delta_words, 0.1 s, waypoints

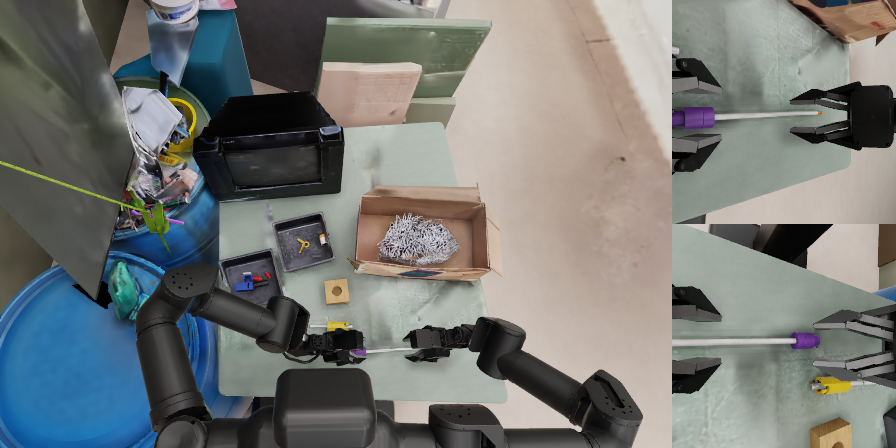R 235 1267 147, -55 83 -4, -7 1 100, 37. L 92 1257 144, 71 71 3, 4 0 -100, 41. Camera 1314, 2 92 38, 100 -2 0

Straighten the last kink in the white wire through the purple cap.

R right 5 up 3 away 3 tipleft 1 open 2 L right 6 near 5 tipaway 0 open 1
